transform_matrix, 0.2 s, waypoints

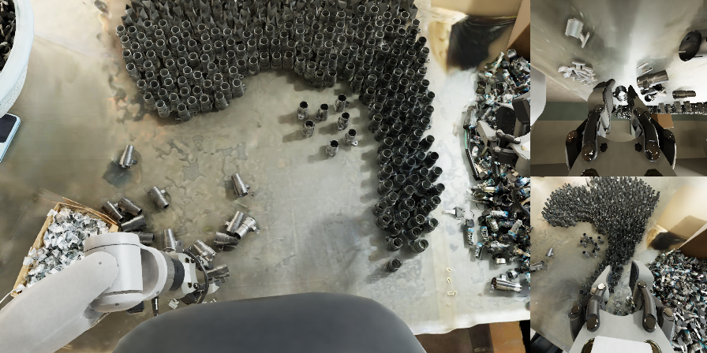R 472 -390 245, 80 34 -50, 40 -92 0, 31. L 282 94 37, 4 -44 -90, 99 11 -2, 19. Camera 181 -8 935, 31 -2 -95, -6 -100 0
right matrix: 0.457 0.395 0.797 0.472 0.194 -0.919 0.345 -0.390 0.868 -0.003 -0.496 0.245; gripper: 0.031
left matrix: -0.108 0.994 0.036 0.282 0.893 0.112 -0.436 0.094 -0.438 -0.015 -0.899 0.037; gripper: 0.019

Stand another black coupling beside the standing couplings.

right matrix: 0.457 0.395 0.797 0.472 0.194 -0.919 0.344 -0.390 0.868 -0.003 -0.496 0.244
left matrix: -0.104 0.994 0.045 0.285 0.891 0.113 -0.439 0.094 -0.442 -0.006 -0.897 0.061; gripper: 0.000
